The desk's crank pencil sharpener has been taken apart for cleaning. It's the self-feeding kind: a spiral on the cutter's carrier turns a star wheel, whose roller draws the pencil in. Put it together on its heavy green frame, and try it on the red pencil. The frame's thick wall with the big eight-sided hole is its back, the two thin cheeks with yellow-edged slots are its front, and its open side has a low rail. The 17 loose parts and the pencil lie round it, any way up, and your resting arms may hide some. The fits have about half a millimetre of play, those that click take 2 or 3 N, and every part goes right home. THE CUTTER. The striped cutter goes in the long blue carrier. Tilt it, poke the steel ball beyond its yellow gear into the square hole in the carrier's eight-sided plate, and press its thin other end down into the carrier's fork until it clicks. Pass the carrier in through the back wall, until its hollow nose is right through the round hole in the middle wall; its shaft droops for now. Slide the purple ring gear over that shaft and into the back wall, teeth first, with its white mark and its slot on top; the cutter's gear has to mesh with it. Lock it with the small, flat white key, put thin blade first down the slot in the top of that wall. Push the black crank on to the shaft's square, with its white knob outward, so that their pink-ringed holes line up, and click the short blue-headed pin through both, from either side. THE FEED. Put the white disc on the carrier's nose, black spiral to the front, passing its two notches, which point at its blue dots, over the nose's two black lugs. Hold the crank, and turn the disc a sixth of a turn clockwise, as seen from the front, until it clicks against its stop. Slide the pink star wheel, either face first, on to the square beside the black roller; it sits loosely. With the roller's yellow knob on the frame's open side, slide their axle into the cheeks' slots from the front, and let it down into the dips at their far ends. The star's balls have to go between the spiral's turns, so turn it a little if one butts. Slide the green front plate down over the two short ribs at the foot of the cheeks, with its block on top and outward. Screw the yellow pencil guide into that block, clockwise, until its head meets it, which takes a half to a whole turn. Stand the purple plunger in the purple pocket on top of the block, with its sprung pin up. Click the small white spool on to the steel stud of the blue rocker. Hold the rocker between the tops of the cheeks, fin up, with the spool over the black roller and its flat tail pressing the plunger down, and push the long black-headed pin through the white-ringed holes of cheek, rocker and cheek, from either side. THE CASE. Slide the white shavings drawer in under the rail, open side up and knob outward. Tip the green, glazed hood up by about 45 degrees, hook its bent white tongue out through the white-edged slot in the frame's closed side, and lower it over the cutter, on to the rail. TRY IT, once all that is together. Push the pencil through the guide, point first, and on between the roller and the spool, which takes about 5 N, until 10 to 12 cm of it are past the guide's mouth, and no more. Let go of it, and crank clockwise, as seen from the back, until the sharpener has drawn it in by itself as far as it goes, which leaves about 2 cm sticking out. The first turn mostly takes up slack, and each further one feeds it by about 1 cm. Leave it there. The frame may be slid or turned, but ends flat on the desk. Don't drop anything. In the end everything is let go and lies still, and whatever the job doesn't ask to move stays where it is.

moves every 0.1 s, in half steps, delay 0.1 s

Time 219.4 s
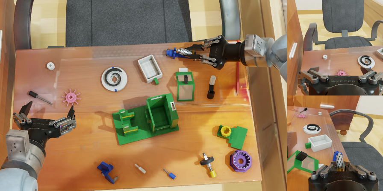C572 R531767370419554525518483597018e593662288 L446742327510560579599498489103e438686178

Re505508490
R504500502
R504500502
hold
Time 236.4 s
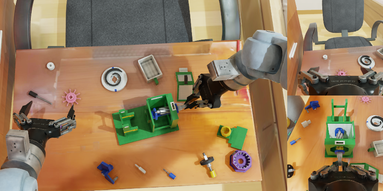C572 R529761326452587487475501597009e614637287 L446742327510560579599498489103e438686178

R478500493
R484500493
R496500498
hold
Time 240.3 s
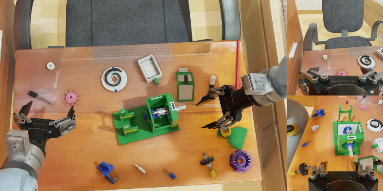C572 R539756317440579491484499599063e626633273 L446742327510560579599498489103e438686178

R540504468499508512500
R563512455497512512500
R538510470498508506500
R538510472500508506500
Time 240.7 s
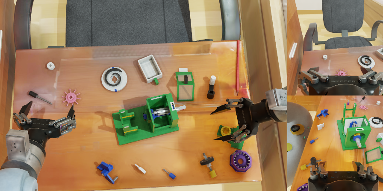C572 R547757311434575494489499599066e631632266 L446742327510560579599498489103e438686178

R544506468499510510500
R565514454497514512500
R539510474500508506500
R540510472498508506500
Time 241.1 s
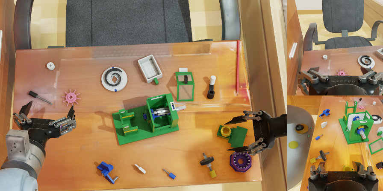C572 R556758304429570498496498600066e634631259 L446742327510560579599498489103e438686178

R544506470499510512500
R564516460498512508500
R546514470498508504500
R531506480500506506500
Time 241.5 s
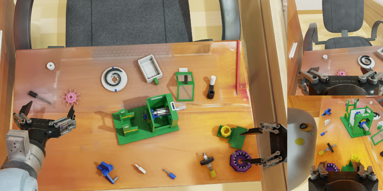C572 R565760298425566502503499600066e636631255 L446742327510560579599498489103e438686178

R527504481500506506500
R533508478498506504500
R525506483500504504500
R521504487500504504500
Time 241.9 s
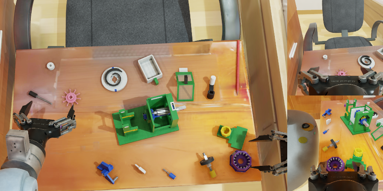C572 R570761294422563505506500600066e636631253 L446742327510560579599498489103e438686178

R517504491
R515504491
R512502493500502502500
R514502493500504504500e503510484
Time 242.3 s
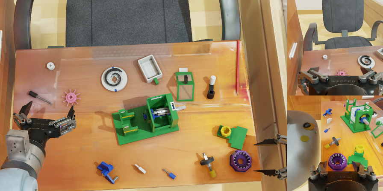C572 R573761292421561506508500600066e637632252 L446742327510560579599498489103e438686178

R515504491e503510482
R510502495
hold
hold
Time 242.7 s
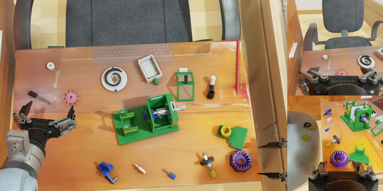C572 R575762291421560507510501600066e637633250 L446742327510560579599498489103e438686178

hold
Re504512472
Re505526446
Re504534434
Re500538432
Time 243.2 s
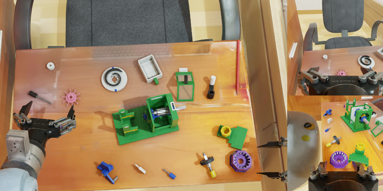C572 R575761292420560508510500600066e637636244 L446742327510560579599498489103e438686178

R503506486e496542430
R508512472494498498500e490548421
R512514465492498498500e485556409
R516514463492498496500e478566399
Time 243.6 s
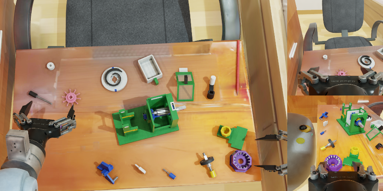C572 R572760295419558510510497599066e637641237 L446742327510560579599498489103e438686178

R522514463492500496500e472572390
R530514464492500494500e462578384
R534514462492502494500e455586379
R542514460490504493500e445590377
